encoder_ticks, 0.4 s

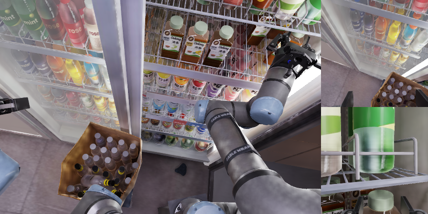R joints -102 -92 -128 43 61 -2, 476 -586 173, 75 -66 4, -66 -75 0, 55. L joints -44 -54 -110 -85 69 41, 379 278 139, 49 -1 -87, 1 -100 1, 88. Camera 85 -12 695, 38 -16 -91, -19 -98 9
892,1002,590,2537,2737,2025,55,1548,1436,791,1081,2836,2515,88

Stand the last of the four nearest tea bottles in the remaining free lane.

880,980,613,2535,2748,2024,55,1548,1436,791,1081,2836,2515,88
